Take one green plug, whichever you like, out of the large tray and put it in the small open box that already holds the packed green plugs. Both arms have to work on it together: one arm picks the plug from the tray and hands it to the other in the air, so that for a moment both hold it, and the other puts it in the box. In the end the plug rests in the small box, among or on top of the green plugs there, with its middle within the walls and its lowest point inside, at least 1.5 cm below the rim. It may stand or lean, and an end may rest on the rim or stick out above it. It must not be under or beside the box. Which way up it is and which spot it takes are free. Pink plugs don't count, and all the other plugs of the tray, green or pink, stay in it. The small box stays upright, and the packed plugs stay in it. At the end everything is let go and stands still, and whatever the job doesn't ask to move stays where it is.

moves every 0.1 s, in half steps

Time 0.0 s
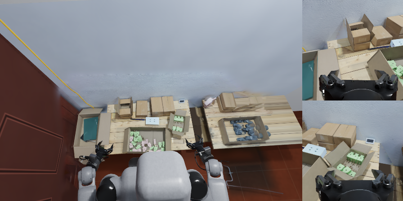C564 R575797314473558577594500533088e591743166 L415799303516561578598502478088e422748157

L508502503496502502491
L517504508492504505492
L538504520487512509486
L553506527483516514491e369470555
L570506538477520516486e258378617
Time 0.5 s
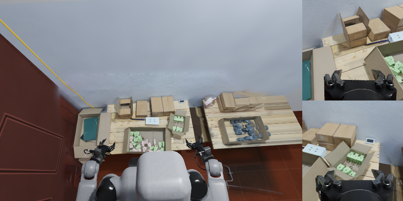C564 R575797314473558577594500533088e591743166 L421801308515570570596506473072e405743169

L583518532470526519490
L591526529464530524486e262322784
L591526529464530526491e338314843
L587520528466530525489e434268882
L577520527464528527493e527270869
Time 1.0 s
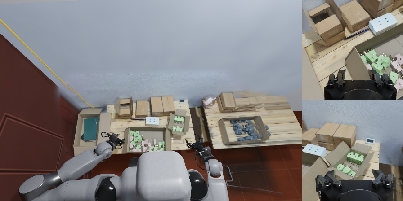C564 R575797314473558577594500533088e591743166 L443805314516588545587508452054e365703231

L564518514465526531491e592308813
L569512511469528529494e628362751
L576506497472528525492
L571504483472524523495
L574502477472524521492
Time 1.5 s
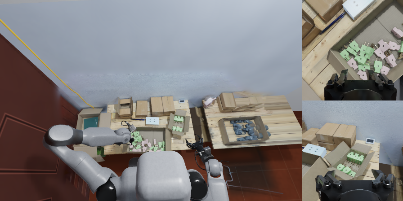C564 R575797314473558577594500533088e591743166 L459808311501599514573509432043e392674285

L574502477472524519494e658442599
L572508479473522517494e667446583
L559510486476520520500
L545528486481514516500
L537544488487512509500e597520543
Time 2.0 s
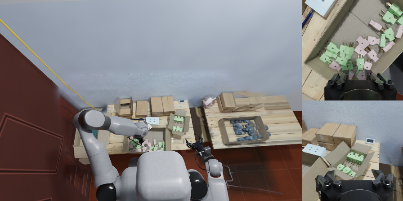C564 R575797314473558577594500533088e591743166 L474812304487599493559502419036e425669303

L513566485490506505500e570534538
L495580494
L487580489
L489572489
L491552495
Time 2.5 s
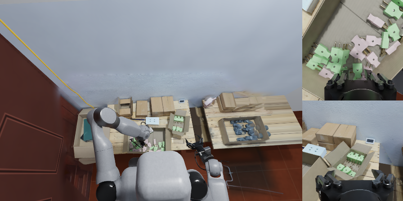C564 R575797314473558577594500533088e591743166 L474830302486599491558501418036e434679310

L494534497
L496516500
L498506502
hold
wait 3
L498504498500498496500
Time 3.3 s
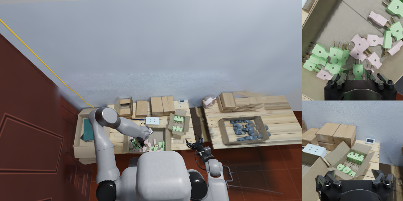C564 R575797314473558577594500533088e591743166 L474833302486599491558500418036e433683312

L496508496499496492500
L493508493497494492500
L495508490497494492500
L497510492499494490500
L495510490499494492500
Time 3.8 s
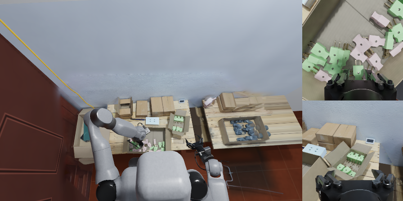C564 R575797314473558577594500533088e591743166 L473835301494599490561496421036e427685311

L495508490499496494500
L499508492
L499510492e506504503
L499510494e511504505
L498508498
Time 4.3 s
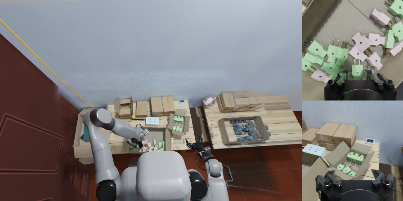C564 R575797314473558577594500533088e591743166 L472837300496599490562495422036e426686311

L500508500
L502510498
L500512498
L498508498
L500508500
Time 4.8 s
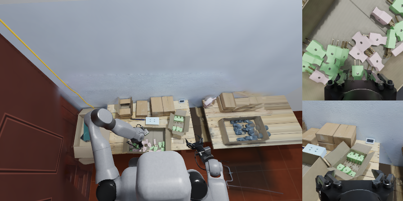C564 R575797314473558577594500533088e591743166 L472839300496599490562494422036e426688311

L500510500
L500512498
L498508498
L500508500
L500510500
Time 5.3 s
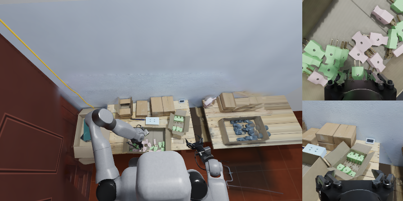C564 R575797314473558577594500533088e591743166 L472842300496599490562494422036e427689312

L500508500
L498504500
hold
L500502500500500500464
L500500500500500500464
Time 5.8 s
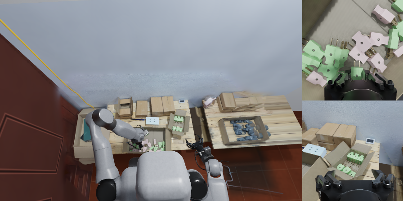C564 R575797314473558577594500533088e591743166 L472842300496599490562495422027e427690312

L500500500500500500473
L500500500500500500473
L500500500500500500473
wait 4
R492500501498502504492 L500492502
R484500500497502506492 L500486502
R464500501493506515487 L502462504498496496490
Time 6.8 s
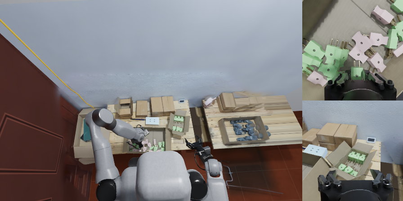C564 R573797313472559576595504531080e591744166 L472840300496599489562494422027e426688311

R450500501492508521492e509504507 L505444508497490492490
R436498502491510527488e515504511 L520434516496482484490
R432504498487510527491 L532434519494476478490
R428500501487510527487 L547444532494468474490
R428498503489510529491e502524516 L560454538493466473490e472478479
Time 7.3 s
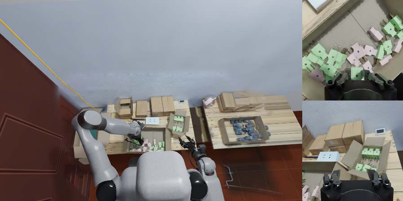C564 R558798314466560573593530519062e589749168 L480826304515598485574479437027e415681305

R428496505489510529488e510516517 L568462544493464471490e485486487
R430502501489508527491 L565466548493464473490
R428498501489510529487 L565468548493464473490
R430500501487512529491e495526515 L571466547493464471490
R428498503489510529488e500524518 L571466545493464471490
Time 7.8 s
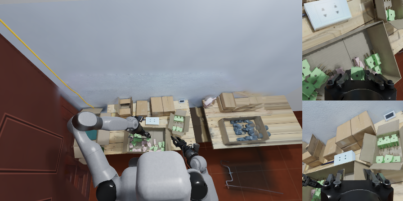C564 R541799314458558570584554505044e588756172 L497818315544589489582455464027e409682302

R430498503489508527492 L570466544493464471490
R432502504489510529491 L570466542493466471490
R432502506489512529495e490530519 L570466542493466471490
R443508511488510525500e513522527 L564470540493468473490e461562492
R451512513490506521500 L560472535492470475490e459572488
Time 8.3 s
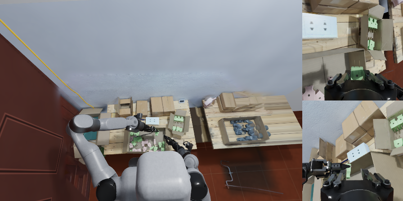C564 R525800315451554568568573492035e586763176 L514810326566576501575435492027e402692301

R471512517493506515500 L545478526494478480490
R483510514495504511500e533506527 L532482517497486486490
R493506509e544496522 L515490511497494494490e483528494
R498506500 L504496504e485522493
L502496502
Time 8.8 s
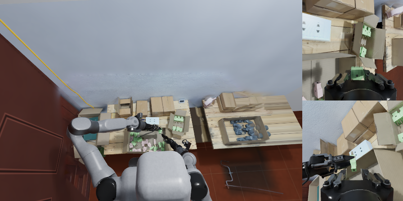C564 R522801317449553568563576488035e589765181 L519808329571571504571429500027e398700300

L502496502
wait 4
R493506507502500496500
R487514513503498492500
R482520520503498492500e540510544
R480524524503500492500e549510554
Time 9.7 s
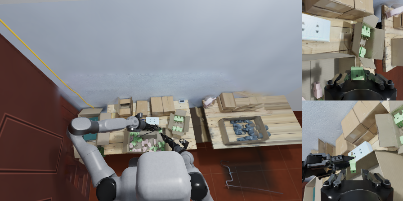C564 R519804321452554569567573490035e592767186 L519807329571571504571429499027e398700300

R478524520
R480520522
R490512517e517508531
R495508509e529498525
R498504500500498500465
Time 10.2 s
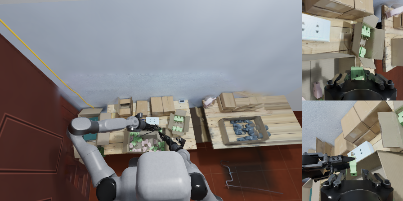C564 R516808324452554569568572490029e597770194 L519807329571571504571429499027e398700300

R498502500500500500465
R500500502500500500476
R502502502500500500487
R502500502500500500487
R504500500500500498487
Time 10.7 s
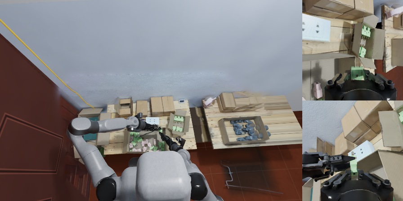C564 R516808324451554569568573491013e598770194 L519807329571571504571429500027e398700300

hold
hold
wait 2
L500500500502500500522
L500500500500500500522
L498502498500500500520
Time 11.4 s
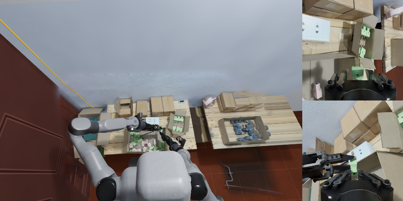C564 R517808324452555569569572490013e598770194 L520807329571570505570429499045e398700300

R496500498 L500502498500500500506
R496500498
R496500498
hold
L498498498
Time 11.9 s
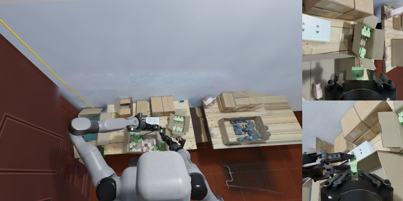C564 R516808324452555569569572491013e598770194 L519807329571570505571429499048e397700299

L496496498
L484482500e467514475
R500500502e517494510 L472470499e452514462
R519502510499500492490e526496524 L460452500
R538502520496500484490 L451444497
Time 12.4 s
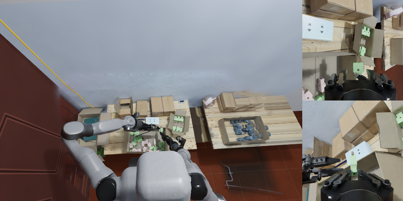C564 R519809325454557568571569489013e601769198 L512801328571571504571429499048e390701293

R568500540495502472490 L456448500
R589500552494502462490 L464460497e462494455
R602496561494502458490e564490600 L480478496e473508470
R604498562494502456490e575476613 L492486501
R608500562494500454490 L500494498
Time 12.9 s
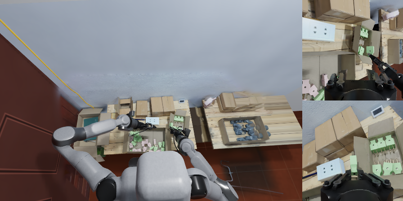C564 R542811337478574563590540484013e612768217 L506795328571570505570429500048e383699285

R604504558492500457490
R593512553492502459490e539472593
R579520547492502463490e537468589
R553536529493500469490 Le493514495
R528548515493500473490 Le493516495
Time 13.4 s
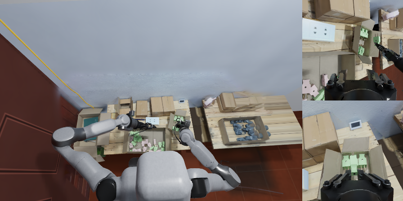C564 R562816347505581558598507482013e618765236 L506794328571570505571429499048e382700285

R508544503494500482490e502494540
R500530502497500490490e516480539
R506512503499502494490
R502504500
hold
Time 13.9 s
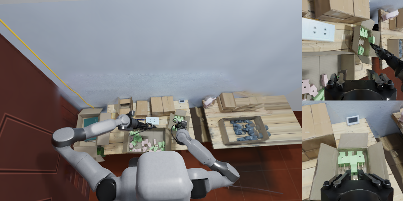C564 R562822347511582556598500481013e618764242 L506794328571570505570429499048e382700284

hold
hold
hold
R500510500
R502520500500498500490
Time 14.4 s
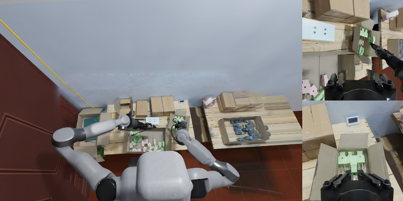C564 R562822348511582557598500481013e618764242 L506794328571570505570429499048e382701284

R502538498e517478508
R503548494500496498490e519476510
R506540497
R504532498
R504524498
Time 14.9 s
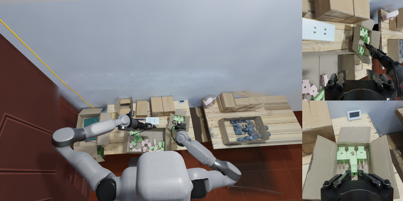C564 R562831348510581557599500483013e620762243 L506794328571570505570429499048e382701284

R502520496e507490507
R502510498e507488509
R504502502
hold
hold
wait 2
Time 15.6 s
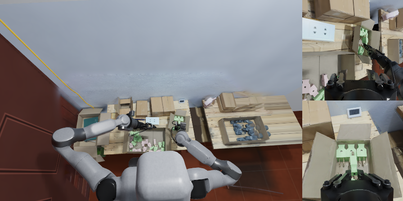C564 R562833347510582557599500483013e621761244 L506794328571570505570429499048e382701284

R500500500500500500518
R500500500500500500518
R500500500500500500515
R500500500500500500505
hold
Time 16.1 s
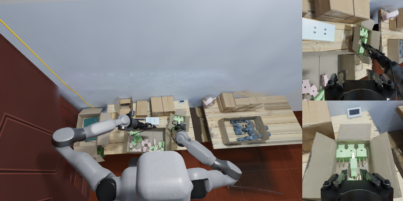C564 R562833347510582557599500483030e621760244 L506794328571570505570429499048e382701284

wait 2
R500492496
R499484494
R497464488
R496450484
R494432480
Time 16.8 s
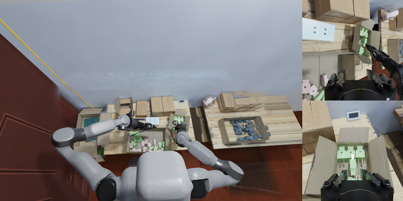C564 R562825345510582557599499483030e623758244 L506794328571570505570429499048e382701284

R494422476e525462508
R492418477e525458512
R492418483
R493438489
R495456494
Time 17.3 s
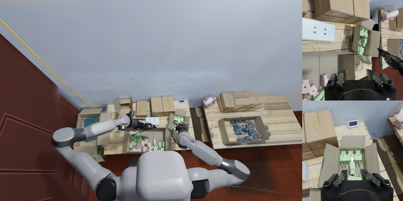C564 R561808340510582557599500483030e627750246 L506794328571570505570429499048e382701284

R498478496e509482509
R498490500e507486507
hold
hold
hold
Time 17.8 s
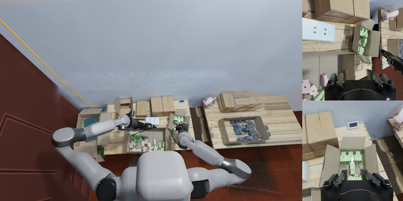C564 R561807339510582557599499483030e628748247 L506794328571570505570429499048e382701284

hold
hold
hold
hold
hold
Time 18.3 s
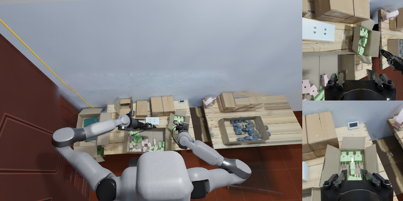C564 R561806339510582557599499483030e628748247 L506794328571570505570429499048e382701284

hold
hold
hold
hold
hold
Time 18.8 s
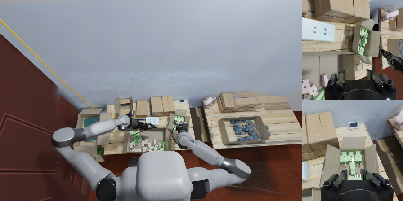C564 R561806339510582557599500483030e628748247 L506794328571570505570429499048e382701284

done
